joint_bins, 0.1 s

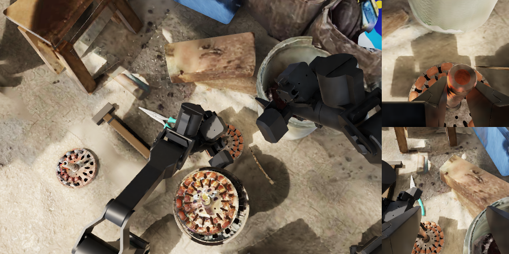R joints 36 95 112 -55 -9 -6, 348 -26 359, 54 58 -61, 73 -68 -1, 57. L joints -27 91 54 -12 23 24, 327 65 107, 35 -63 -70, -87 -49 1, 12. Camera 75 86 980, 30 8 -95, 2 -100 -8

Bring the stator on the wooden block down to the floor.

128 128 128 128 128 128 170 128 128 128 128 128 128 0
